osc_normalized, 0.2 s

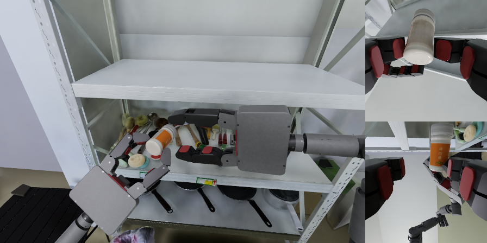R 566 11 322, 34 92 -19, -8 -17 -98, 106. L 607 88 274, 60 -62 51, 41 78 46, 25. Base. Camera 130 0 623, 87 0 -50, 0 -100 1

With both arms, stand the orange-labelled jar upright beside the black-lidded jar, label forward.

[0.000, 0.000, 0.000, 0.000, 0.000, 0.000, -1.00, -0.117, 0.134, 0.082, -0.203, 0.078, -0.081, 0.71, 0.000, 0.000, 0.000]
